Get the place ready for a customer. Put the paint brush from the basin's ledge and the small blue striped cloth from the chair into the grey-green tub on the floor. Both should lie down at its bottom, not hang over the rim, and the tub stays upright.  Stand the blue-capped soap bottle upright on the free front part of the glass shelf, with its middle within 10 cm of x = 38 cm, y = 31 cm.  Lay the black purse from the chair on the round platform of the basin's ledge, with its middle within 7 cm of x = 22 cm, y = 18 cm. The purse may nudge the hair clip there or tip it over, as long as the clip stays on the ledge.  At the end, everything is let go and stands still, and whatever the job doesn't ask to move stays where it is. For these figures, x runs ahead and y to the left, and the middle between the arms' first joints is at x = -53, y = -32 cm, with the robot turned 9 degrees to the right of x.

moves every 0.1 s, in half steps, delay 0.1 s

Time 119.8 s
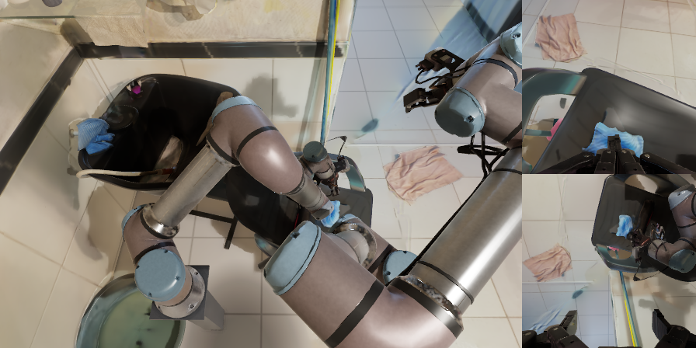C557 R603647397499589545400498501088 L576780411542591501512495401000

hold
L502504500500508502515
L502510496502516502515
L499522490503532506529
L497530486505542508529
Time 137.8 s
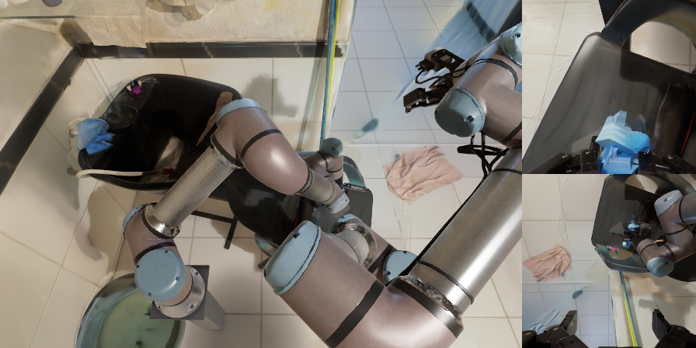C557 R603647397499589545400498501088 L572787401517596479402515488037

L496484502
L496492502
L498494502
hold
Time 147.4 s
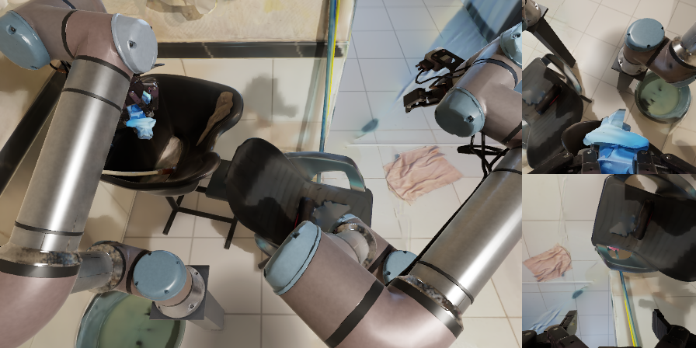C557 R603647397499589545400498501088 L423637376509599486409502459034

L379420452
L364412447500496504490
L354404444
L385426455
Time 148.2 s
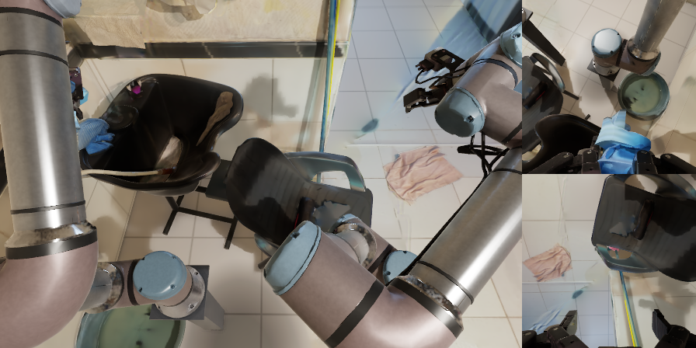C557 R603647397499589545400498501088 L393617365507599486410501456034

L460474484
L479488492
L490494497
L496498498
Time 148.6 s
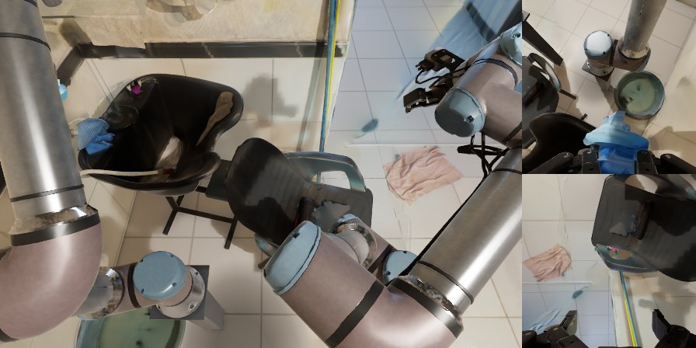C557 R603647397499589545400498501088 L389614363507599486410501456034

hold
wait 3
L496506504
L485522514498498502490
L468548525
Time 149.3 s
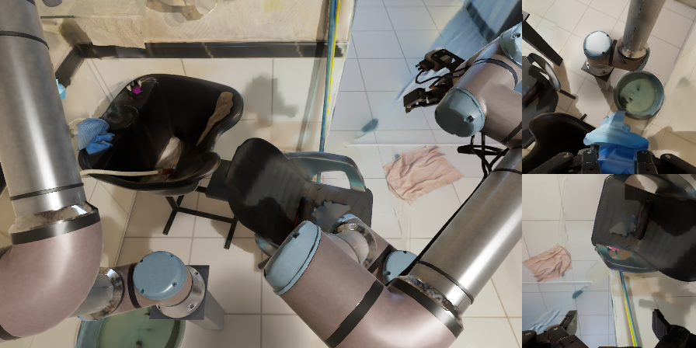C557 R603647397499589545400498501088 L388614363507599486410500456034

L445582536496498502490
L420618542494498503490
L396656545492498503490
L375692537490498501490
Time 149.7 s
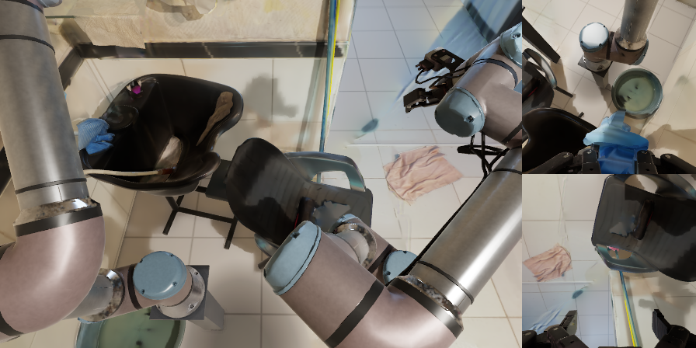C557 R603647397499589545400498501088 L381625367506599485411499455034

L357728520488498501490
L386686507490500501490
L380710484490500499490
L375734456488498499490
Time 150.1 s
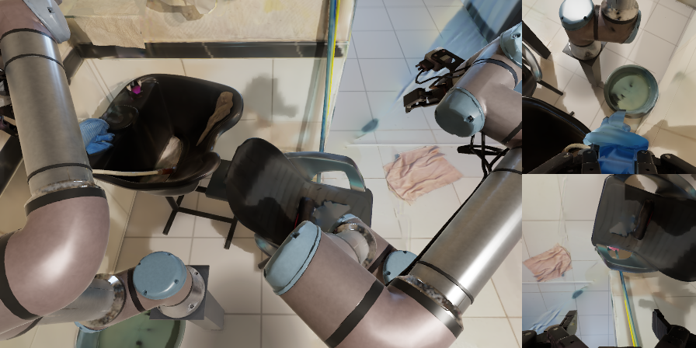C557 R603647397499589545400498501088 L366649370506598480411496455034

L401692458490498499490
L396724428488498497490
L401748393487498495490
L424702405489498495490
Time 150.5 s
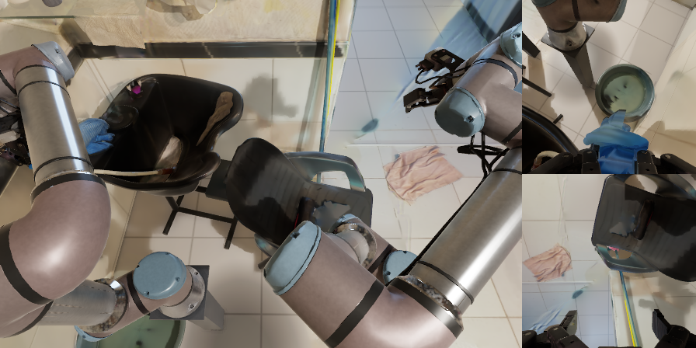C557 R603647397499589545400498501088 L352675364507597476411495454034

L431728372489498495490
L456668398492500497490
L464696363489498495490
L479718329489498493490
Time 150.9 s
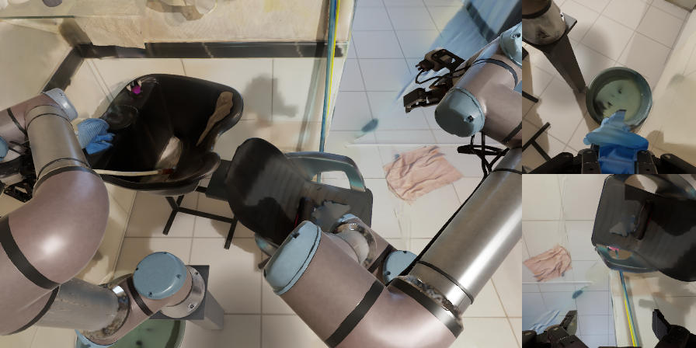C557 R603647397499589545400498501088 L344699351508596472412494454034

L487678355491498493490
L507692326489498491490
L531694306489498489490
L532652342491500491490
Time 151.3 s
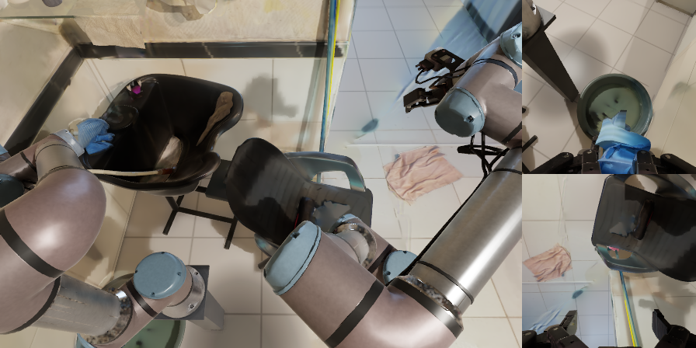C557 R603647397499589545400498501088 L343723331512594468412495453034

L553654326491498491490
L571648322491498491490
L590644314493498489490
L600632319493498489490
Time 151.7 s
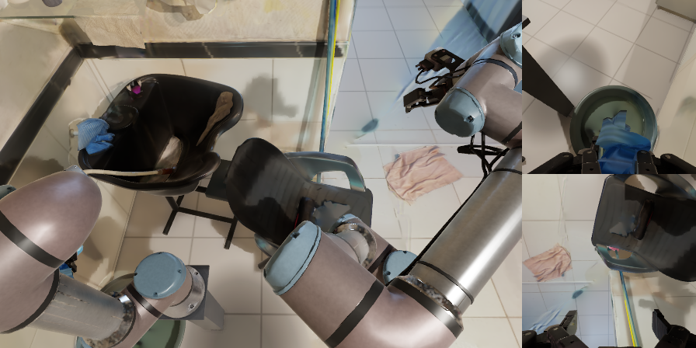C557 R603647397499589545400498501088 L349742310516592464412497453034

L602610337493498489490
L593586366495500490490
L573560402495500492490
L550538437
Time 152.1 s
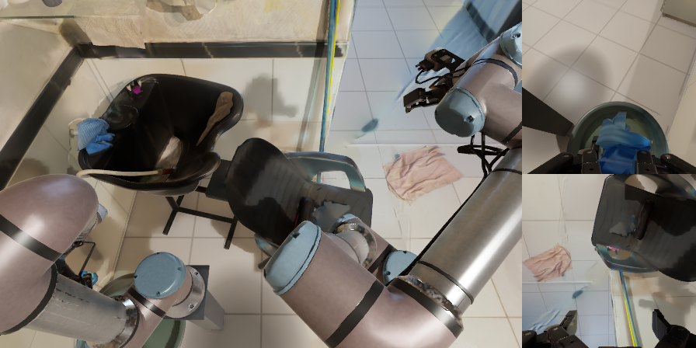C557 R603647397499589545400498501088 L360755291520590462412499452034

L530520463
L516510480
L509506491
L506502495
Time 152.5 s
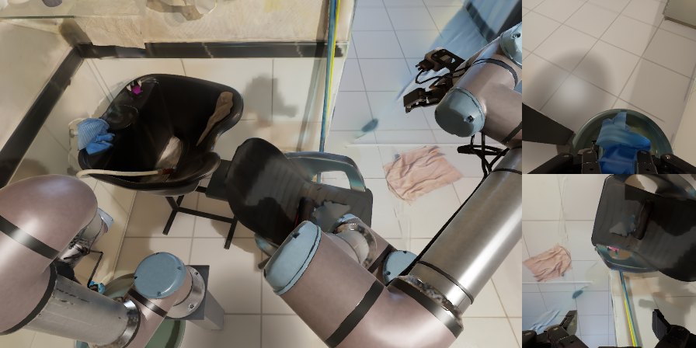C557 R603647397499589545400498501088 L363757287521590461412500452034

L504502498
hold
hold
hold
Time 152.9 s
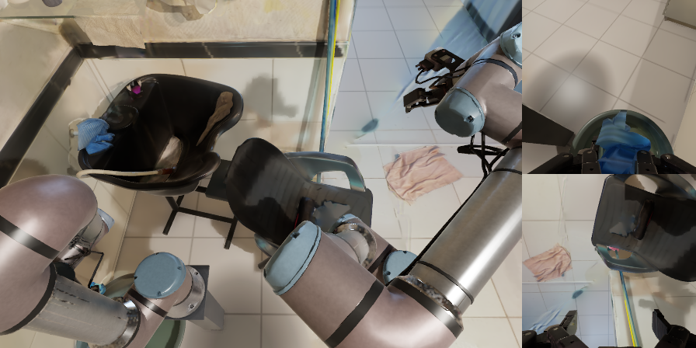C557 R603647397499589545400498501088 L364757287521590461412500452034

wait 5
L496502502
L487508507
L473518513
L456530523
L439546530502500502490
L423564538
